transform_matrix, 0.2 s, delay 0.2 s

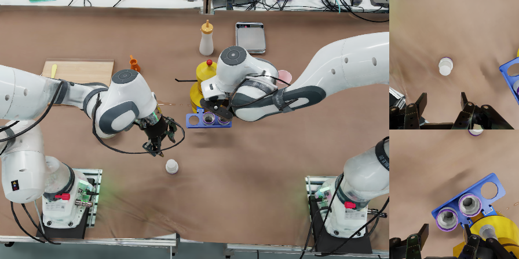R 274 -74 173, 5 -1 -100, 51 86 1, 62. L 115 130 189, -18 -24 -95, 84 -54 -3, 60. Camera -285 17 1158, 44 2 -90, 3 -100 -1
right matrix: -0.860 0.507 0.046 0.274 0.508 0.862 -0.010 -0.074 -0.045 0.015 -0.999 0.173; gripper: 0.062
left matrix: 0.511 0.839 -0.185 0.115 0.805 -0.543 -0.239 0.130 -0.301 -0.027 -0.953 0.189; gripper: 0.060

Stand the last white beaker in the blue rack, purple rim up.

right matrix: -0.861 0.506 0.051 0.274 0.506 0.862 -0.013 -0.078 -0.050 0.015 -0.999 0.175
left matrix: 0.515 0.854 -0.077 0.108 0.851 -0.520 -0.079 0.130 -0.107 -0.024 -0.994 0.142
